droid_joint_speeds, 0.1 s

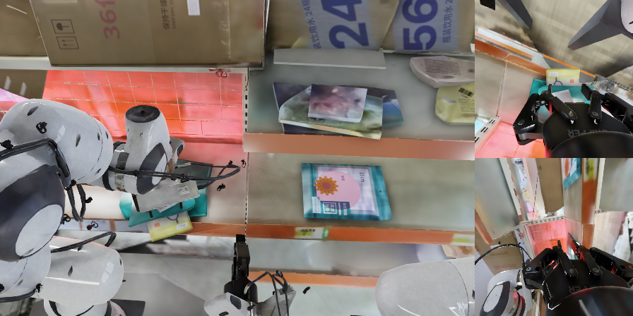R joints 10 -87 120 -154 10 150 27, 189 25 110, 99 8 -11, -12 12 -99, 31. L joints -5 -22 -23 -170 -19 148 -36, 282 222 95, -4 -1 -100, -40 91 0, 74. Camera -336 -5 1086, 63 4 -78, 7 -100 0

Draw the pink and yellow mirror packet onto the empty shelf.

[-0.23, -0.77, 0.37, 0.59, -0.11, 0.36, 0.12, 0.64, -0.01, -0.01, -0.04, -0.01, 0.01, 0.01, -0.03, 0.16]
